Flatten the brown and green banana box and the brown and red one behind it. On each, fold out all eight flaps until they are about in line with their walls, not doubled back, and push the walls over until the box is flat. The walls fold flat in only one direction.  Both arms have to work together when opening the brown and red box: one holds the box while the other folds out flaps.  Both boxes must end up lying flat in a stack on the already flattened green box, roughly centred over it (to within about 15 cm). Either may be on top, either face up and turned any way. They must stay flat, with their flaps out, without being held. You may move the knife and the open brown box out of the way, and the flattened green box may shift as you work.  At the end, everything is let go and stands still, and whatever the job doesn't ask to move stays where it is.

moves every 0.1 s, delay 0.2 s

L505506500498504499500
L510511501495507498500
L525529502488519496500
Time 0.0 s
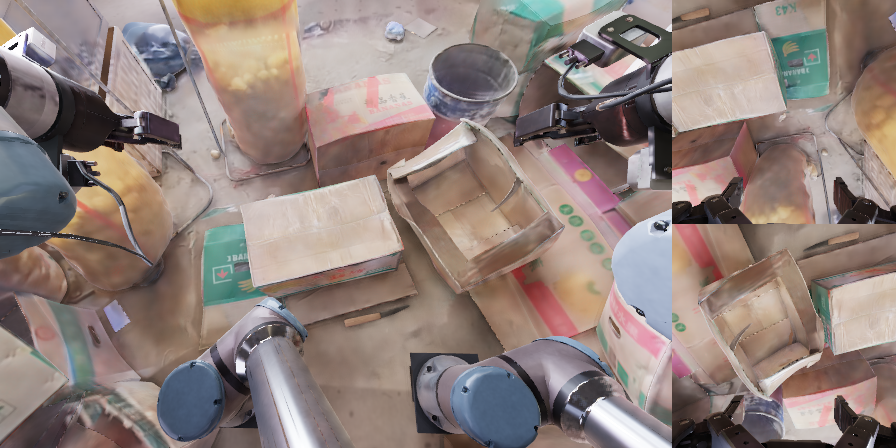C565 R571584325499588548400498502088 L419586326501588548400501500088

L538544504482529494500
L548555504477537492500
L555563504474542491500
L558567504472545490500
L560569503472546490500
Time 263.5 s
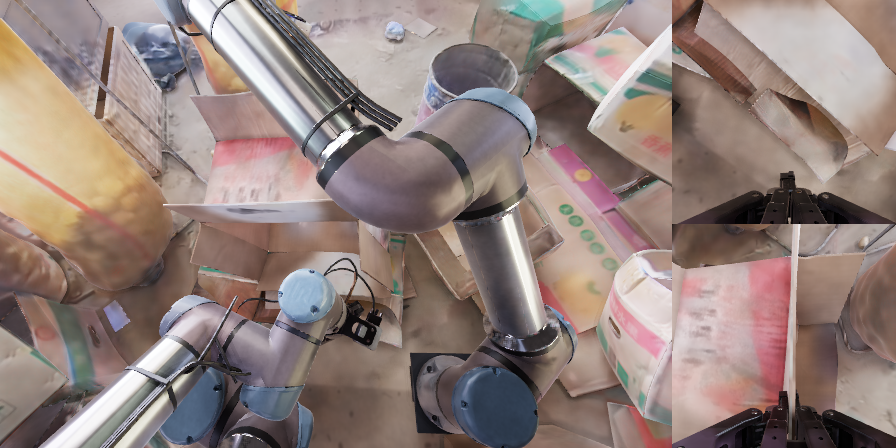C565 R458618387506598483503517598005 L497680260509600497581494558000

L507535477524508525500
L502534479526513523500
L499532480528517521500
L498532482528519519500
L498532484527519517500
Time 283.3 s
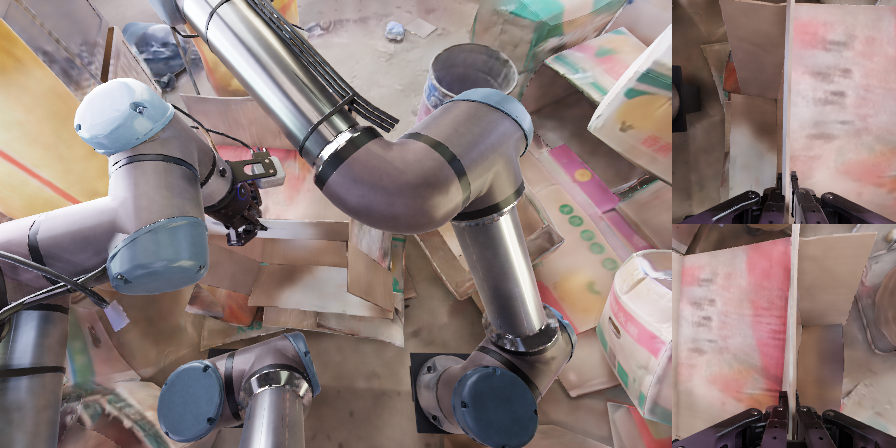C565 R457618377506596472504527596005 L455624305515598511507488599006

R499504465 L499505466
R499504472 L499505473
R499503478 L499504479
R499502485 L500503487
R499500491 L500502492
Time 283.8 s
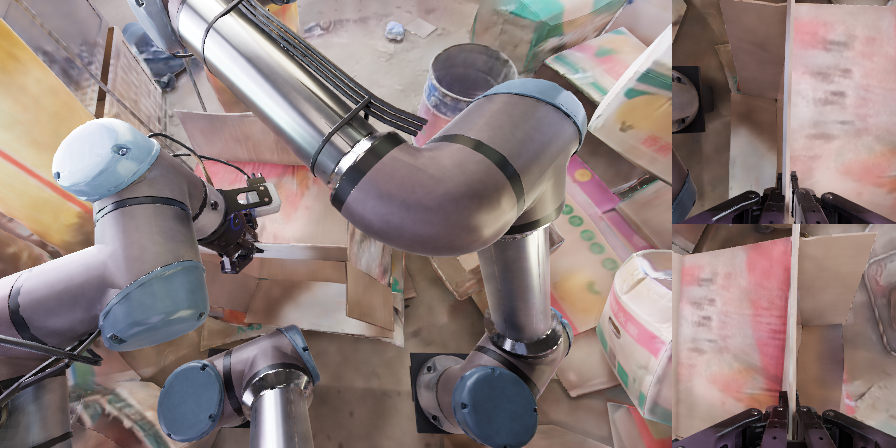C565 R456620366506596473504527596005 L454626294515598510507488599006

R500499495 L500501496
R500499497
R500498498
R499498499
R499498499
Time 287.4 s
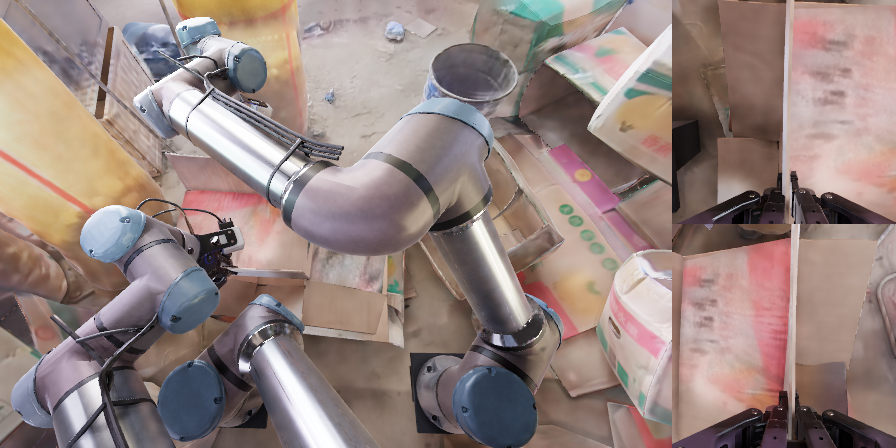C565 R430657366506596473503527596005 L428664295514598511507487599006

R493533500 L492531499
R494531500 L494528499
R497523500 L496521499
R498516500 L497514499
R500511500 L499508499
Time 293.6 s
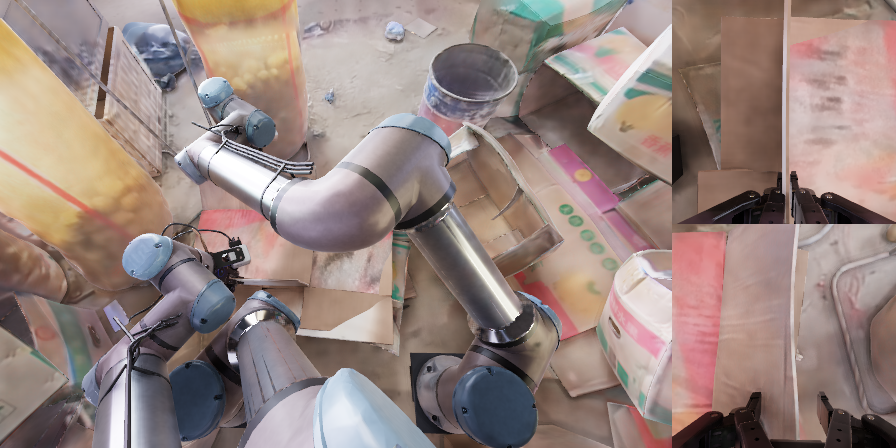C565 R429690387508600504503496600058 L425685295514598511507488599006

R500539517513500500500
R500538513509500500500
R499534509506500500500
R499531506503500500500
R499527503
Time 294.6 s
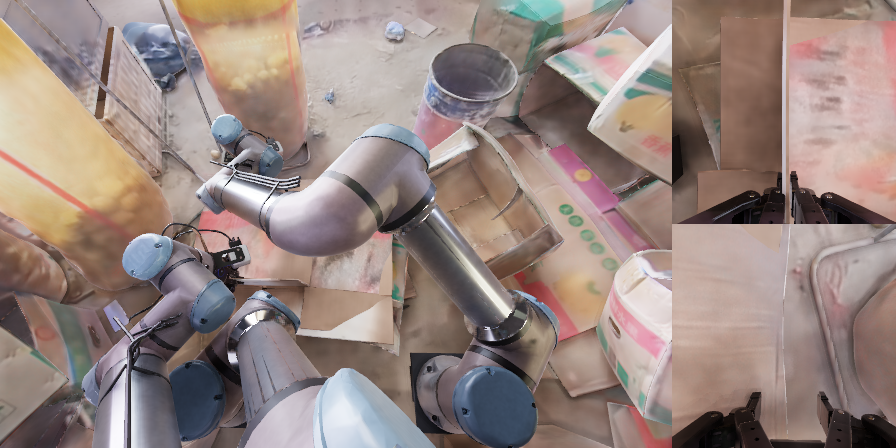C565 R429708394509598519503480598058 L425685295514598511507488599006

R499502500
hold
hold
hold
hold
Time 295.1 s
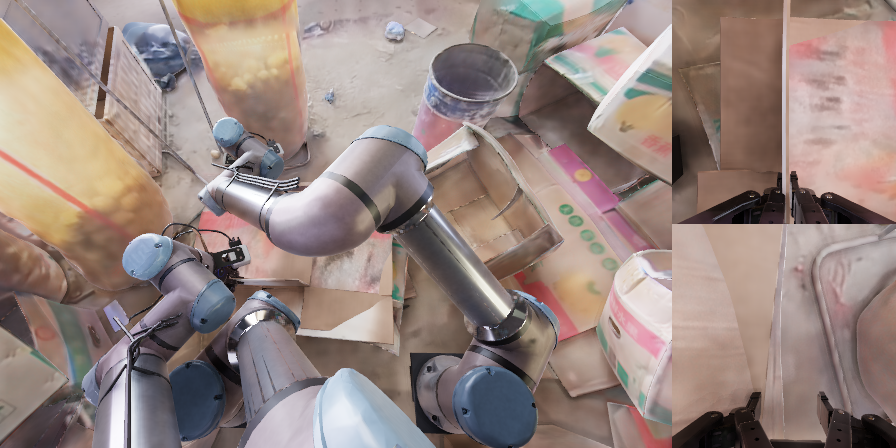C565 R429710394509598519503480598058 L425685295515598511507488599006

L500498500
L500496500499501500495
L500492500498501500495
L499488500496500501495
L498485499493500501540
L498483498490500501540
L498484496487500501540
L498484495485500501540
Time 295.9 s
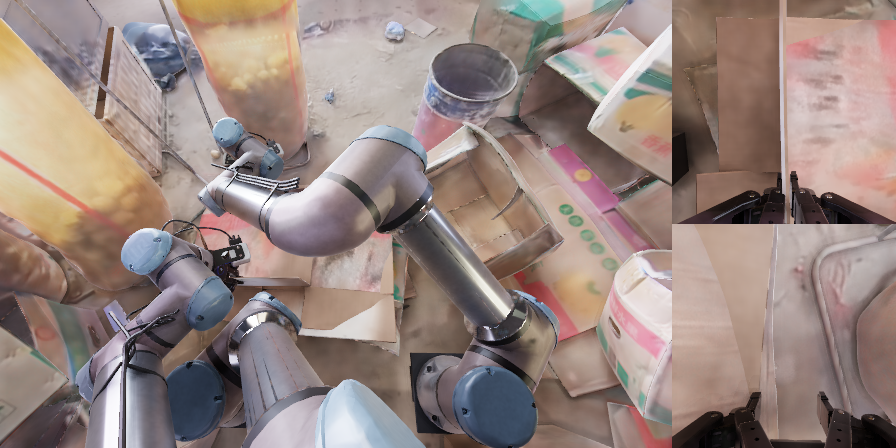C565 R429710394509598519503480598058 L425682295515599507507492599006

L498485495484500502537
L498486495484500502524
L498488496486500502510
L498490497489500501507
L498493498492500501500
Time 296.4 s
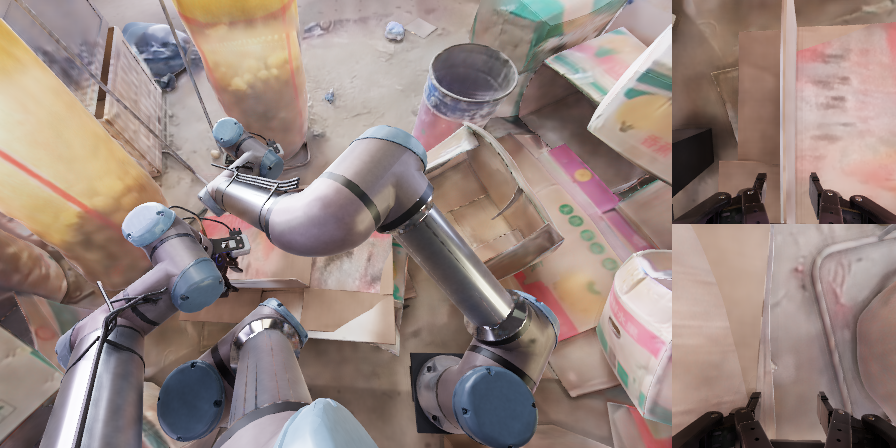C565 R429710394509598519503480598058 L425678293513599490507510599051

L498495499495500501500
L498497500
L498498500
L498499501
L498499501
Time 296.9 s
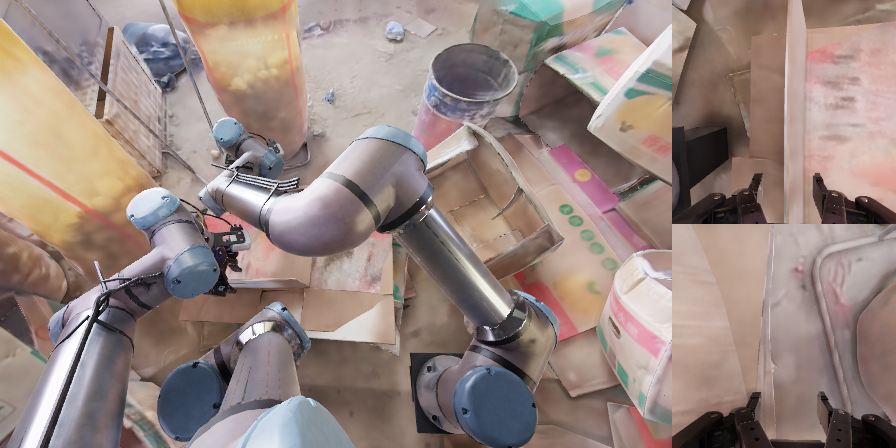C565 R429710394509598519503480598058 L425677292512598484507515599052

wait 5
L500501497
L499502495
L497505488499500498500
L496508482498500497500
L495511475496500496500
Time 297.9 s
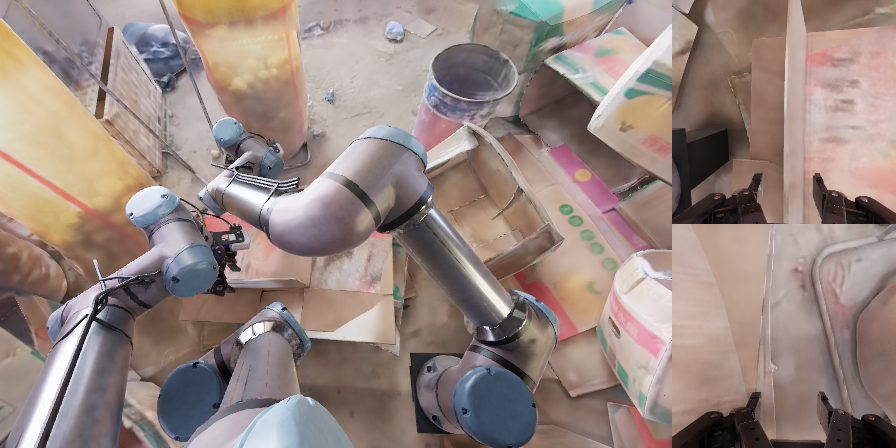C565 R429710394509598519503480598059 L424677292512598484507515599052

L494513469495500495500
L495514464492501492500
L495514460490501490500
L496516458487501487500
L496519458485502485500
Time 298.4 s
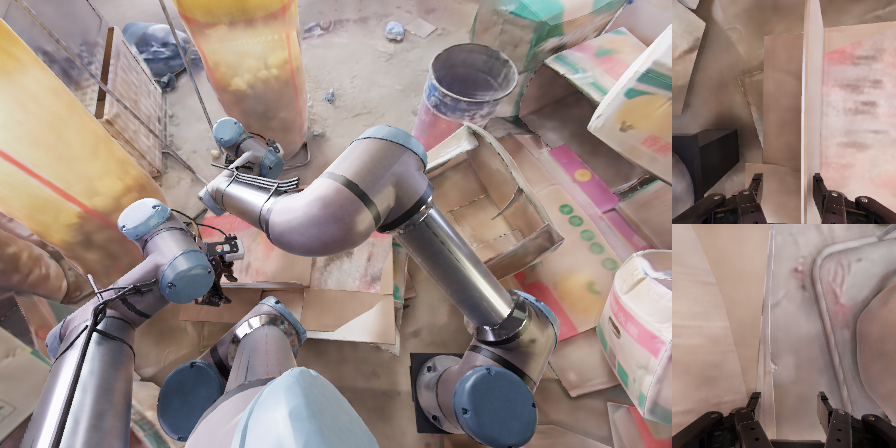C565 R429710394509598519503480598059 L422680284517596479508520598052

L497524460483503483492
L497529462482503482492
L497532469482504483470
L496535476483504485470
L497535485486504488475
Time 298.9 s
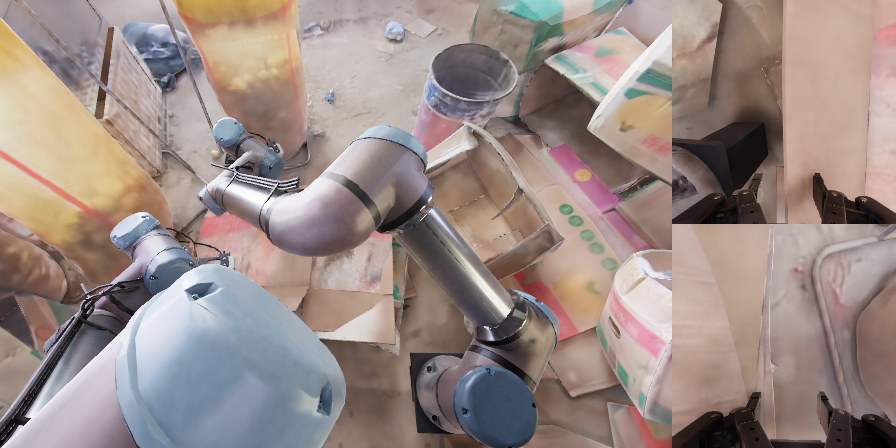C565 R429710394509598519503480598059 L420687272530588462515535593047

L498536492489503490478
L499534497492502493471
L500532501494502495482
L500529503496501497478
L501526504498501499478
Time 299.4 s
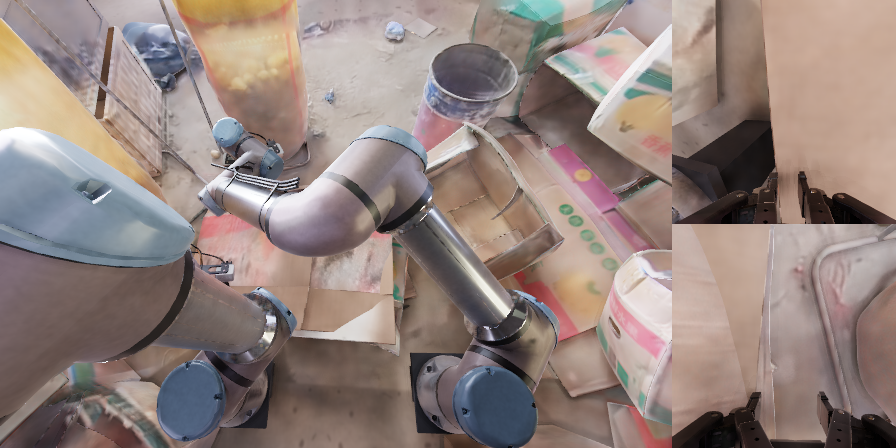C565 R429710394509598519503480598059 L419697269538578451522544587022

L501524504499500499488
L501522504
L501518503
L501514502
L501509501
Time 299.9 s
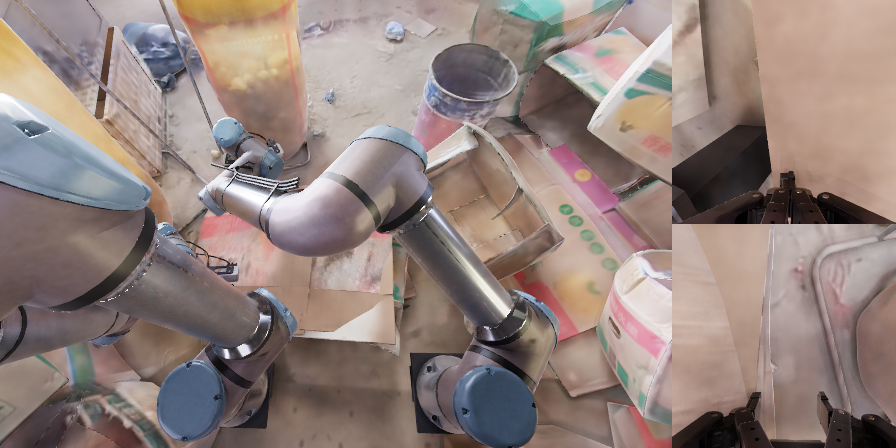C565 R429710394509598519503480598059 L419705270539577449523545586000

L501505501
L501503500
hold
hold
hold
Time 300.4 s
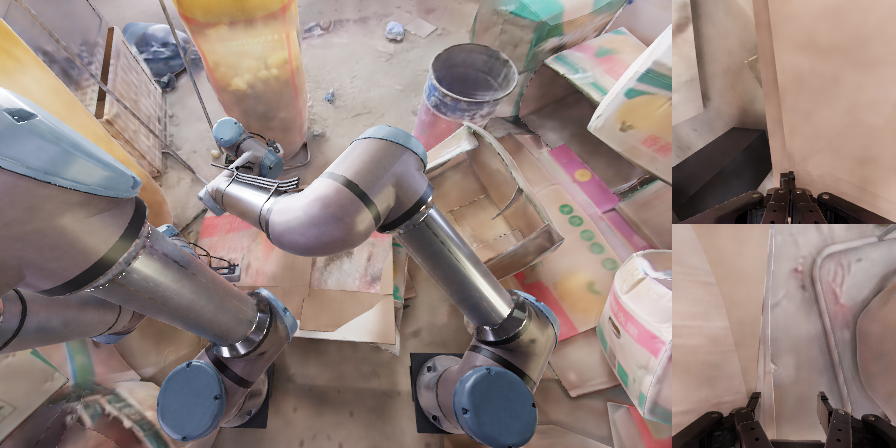C565 R429710394509598519503480598059 L419707270539577449523545586000

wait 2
R500495499 L500494501
R501489499 L500489502
R503474498 L500478504
R504461497 L499468506
R515457495497492501460 L500462513502500501500
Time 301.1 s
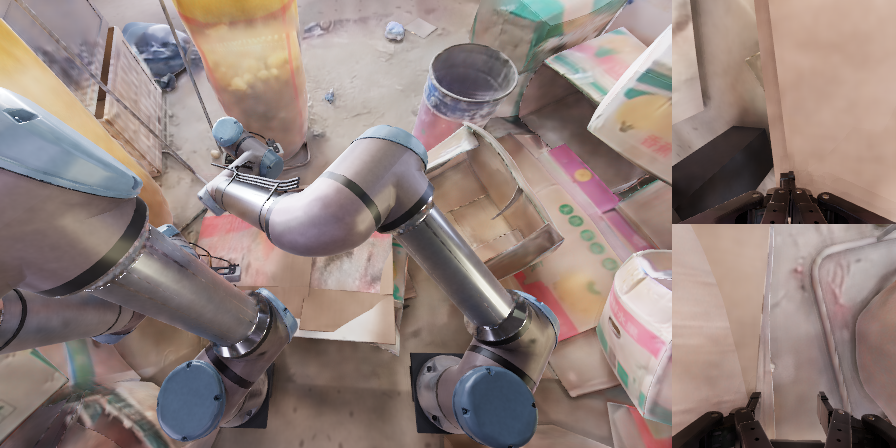C565 R429708394509598520503480598059 L420705270539577449523546586000

R525456495495484502460 L502458519503499501500
R541464494491472504460 L506460531506498501500
R554471494488462506490 L509463541509497500500
R563476494485455507460 L512467548511496500500
R569480494483450508469 L513471552512496500500
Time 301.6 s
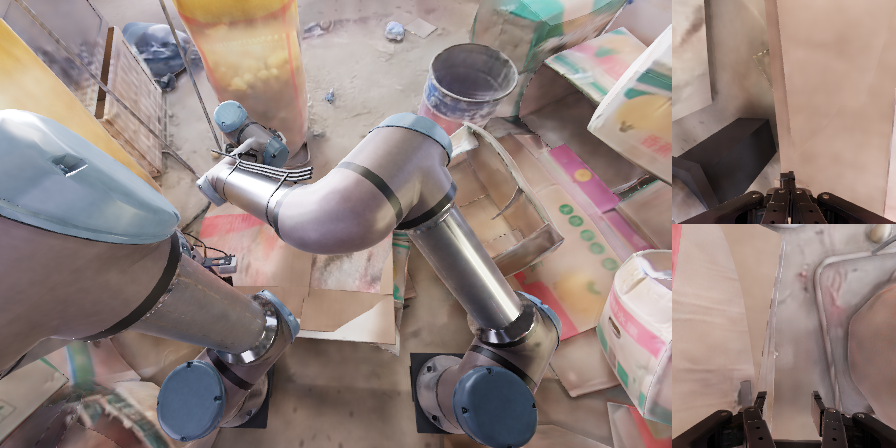C565 R438695392503599514484487598025 L421693277540579453522542588000

R573482494482448509482 L520475556512496501500
R575484494481448510482 L526478559513496502500
R575489495479451512489 L538482562513496503500
R574493497477455514500 L548486564513497505500
R577498500473458517500 L555489565513497506500
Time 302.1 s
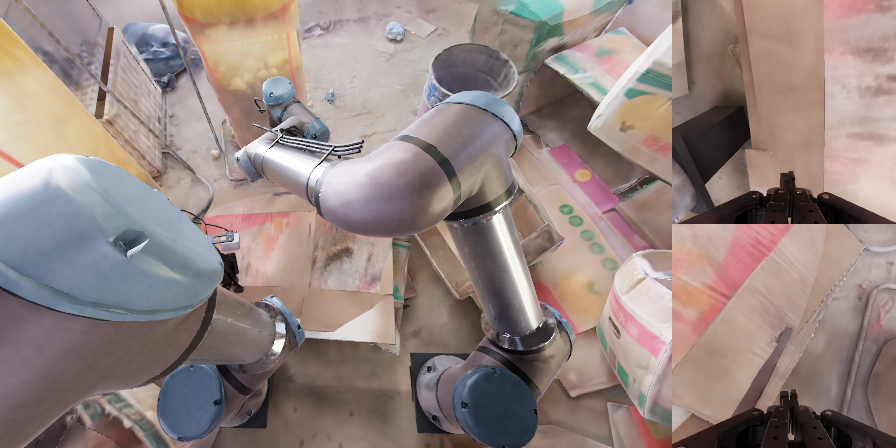C565 R457691390492600495441499580000 L427687292541584464518532593000

R578502503469460519500 L560491565513497507500
R579508504466463520500 L562493563512497507500
R579511505464465520500 L562494561512497507500
R567519505465475520500 L563499558510497506500
R556526505465484519500 L564503555509497505500
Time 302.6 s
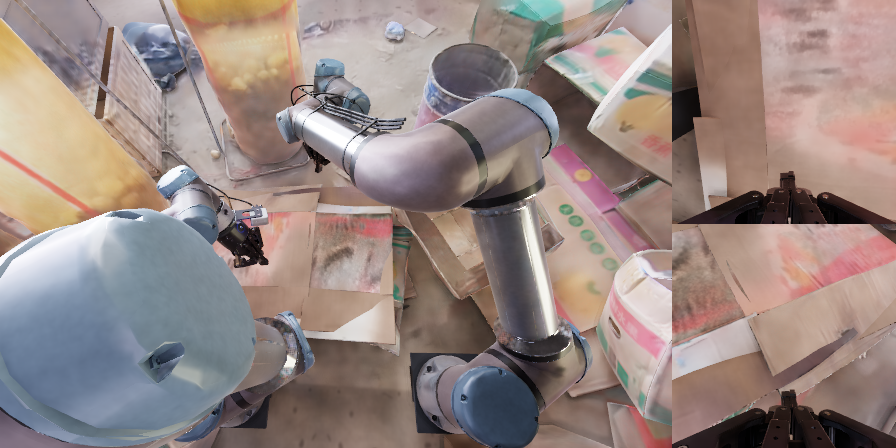C565 R483691390483588456410504544000 L447684312536591477513519597000

R541535505467494516500 L566507552508498505500
R530541506469501514500 L567511550507498504500
R521538505474504510500 L565513547507499504500
R515533504479506508500 L562514544506499504500
R510523502486504505500 L552512537505499503500
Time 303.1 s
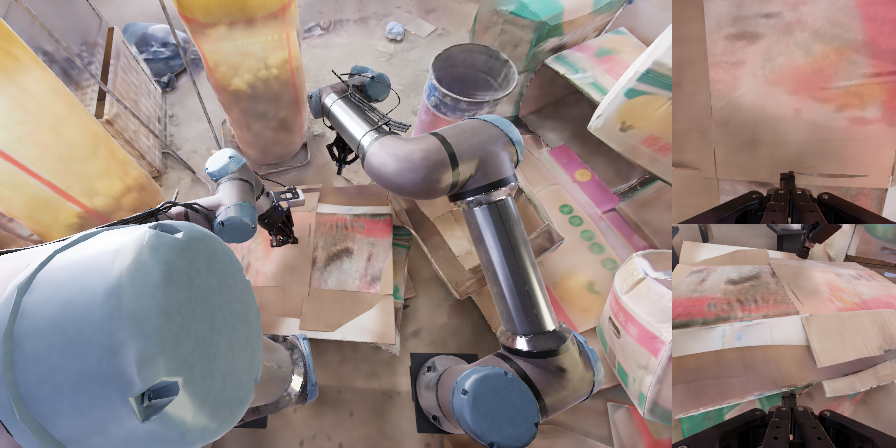C565 R494700391475568431406501535000 L465686326532594485510512599000

R506515501491503503500 L543510530504499502500
R503509500495502501500 L529506520503499501500
R502506500 L518503513
R501504499 L510501507
R501503499 L505500504
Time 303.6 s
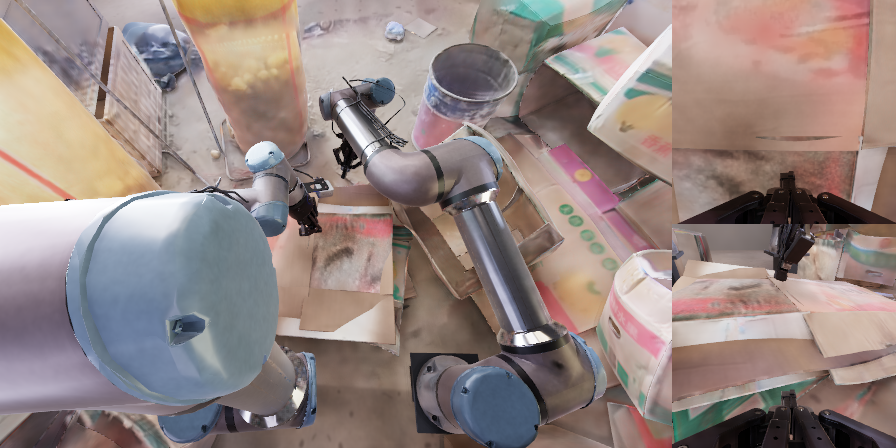C565 R496705392469558424408501538000 L479689335530595490509508599000

R501502499 L502500503
L501500502
hold
hold
hold
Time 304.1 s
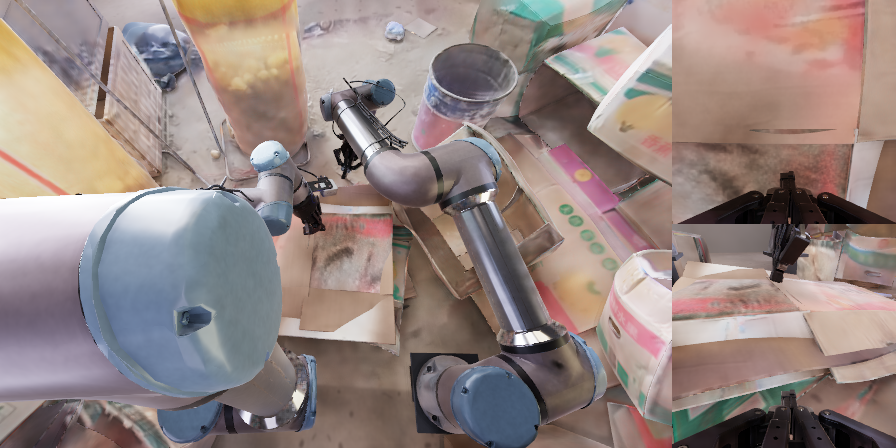C565 R497706392469557424408501539000 L480690335530595490509507599000

hold
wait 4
R496501501501500501540 L496501501
R493502500501500501540 L493502502
R486507500501500500540 L485504506
R480511499501500500540 L478507509
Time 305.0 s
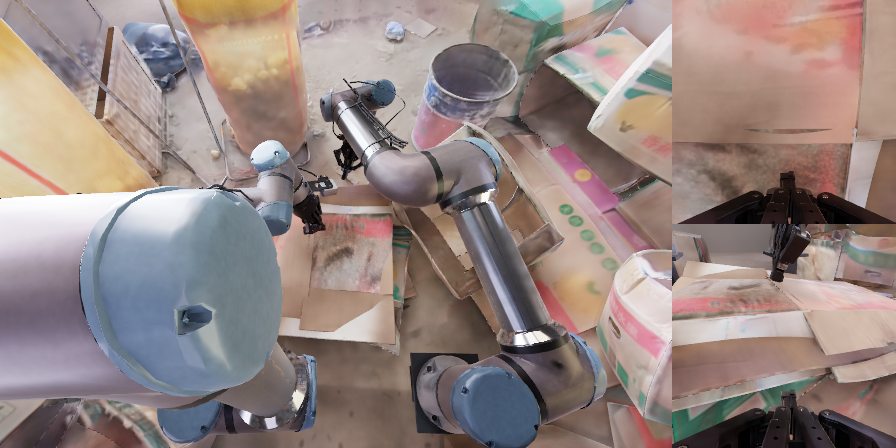C565 R496706392469558424408501539006 L479690336530595490509507599000

R474515499501500500540 L471509512
R470520498501500500533 L466511514
R468521497500500500520 L467512513
R467521497500500500520 L468512513
R469523496500500499513 L476512510
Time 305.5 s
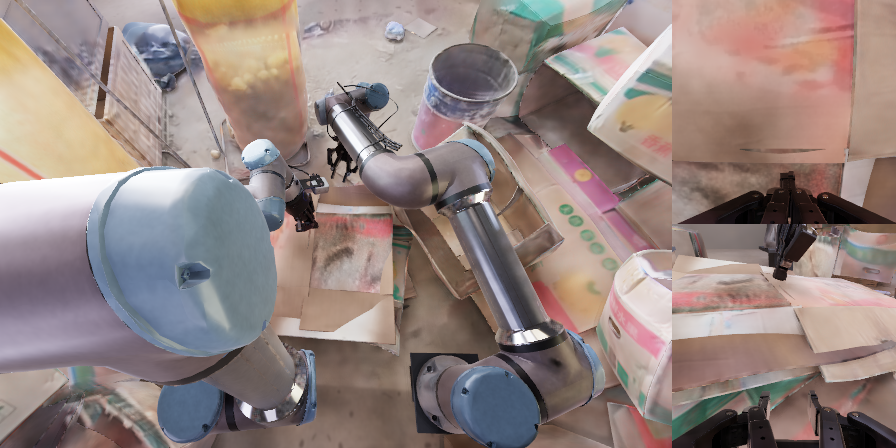C565 R490709392469559425408500539048 L472692339530595490509507599000

R472525495 L482512508
R477528492 L488512505
R482531489 L492512504
R486528486 L494512503
R489525484 L495512502
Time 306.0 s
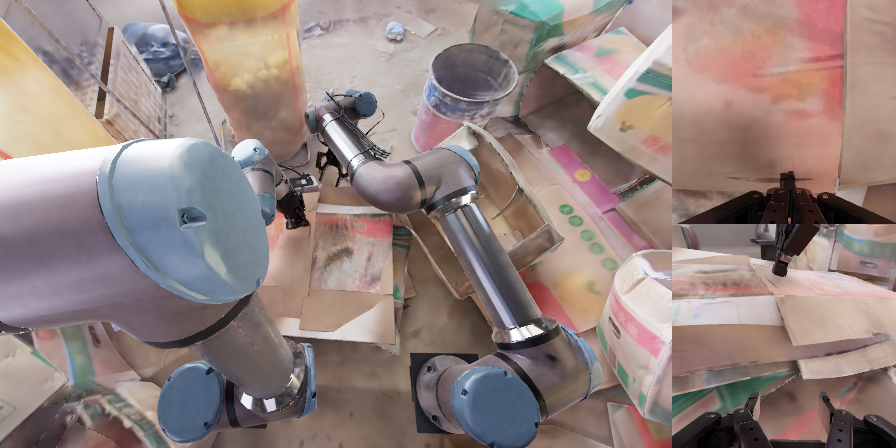C565 R481716391469559425408501539061 L466695342530595490509507599000

R491518481 L496510502
R491510480 L497508501
R492505479 L498506501
R492504479 L499504500
R494502482 L499503500
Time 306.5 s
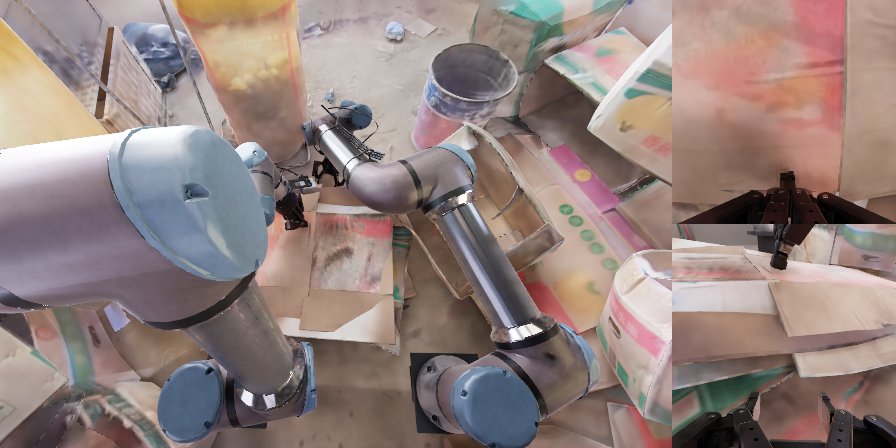C565 R478722385469559425408501539061 L465698342530595490509507599000

R495502485
R496501489
R497501493
R498500496
R498500498
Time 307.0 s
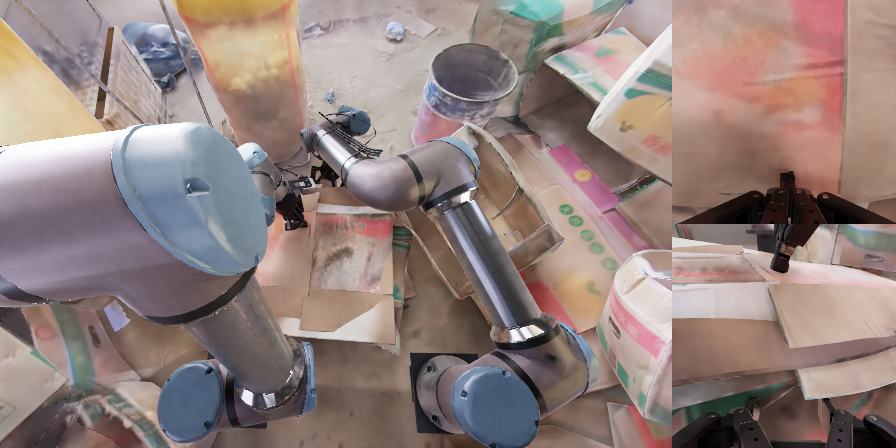C565 R477723381469559425408501539061 L465699343530595490509507599000

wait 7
R501499499
R501498498
R501493498
R500489497
R500484499
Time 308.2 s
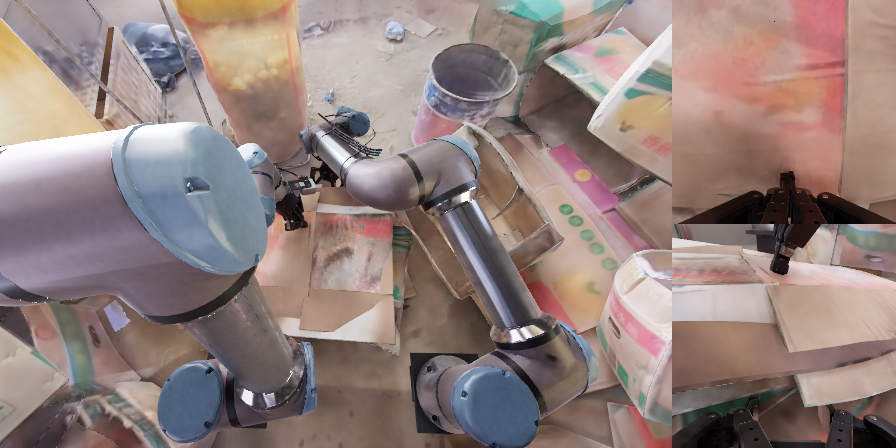C565 R476722380469559425408501539061 L465699342530595490509507599000

R500481501500501499500
R501478504499502498500
R501477507499502497500
R502475508499503496500
R501473508499503496500
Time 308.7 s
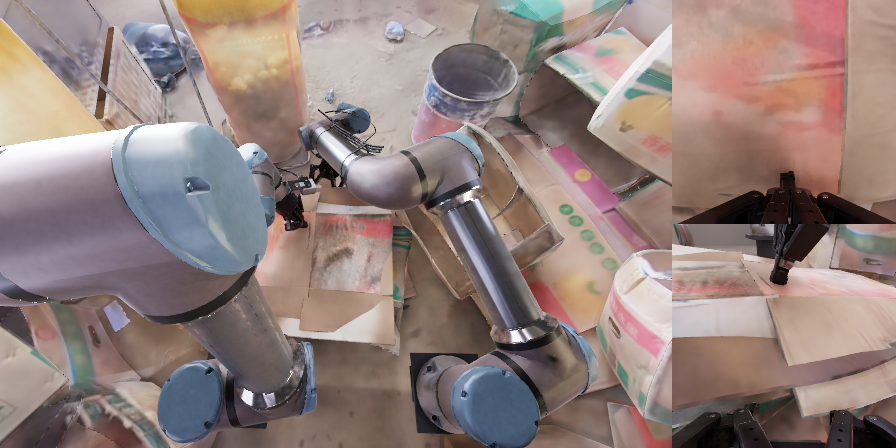C565 R476718381469559425408502539061 L465699342530595490509508599000

R501474507499503496500
R501475506499503497500
R501477504499502497500
R502479503
R502482502
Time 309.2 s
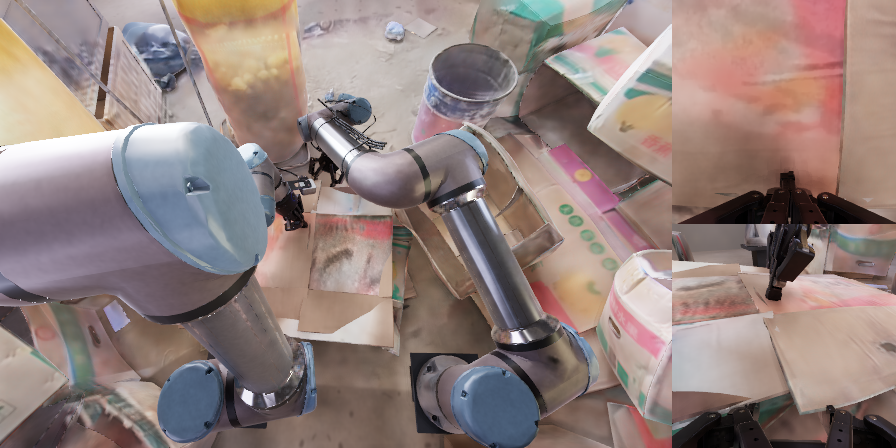C565 R477709383469559425410506542061 L465699342530595490509508599000

R502486502
R502490501
R501494501
R501496501
R501498501
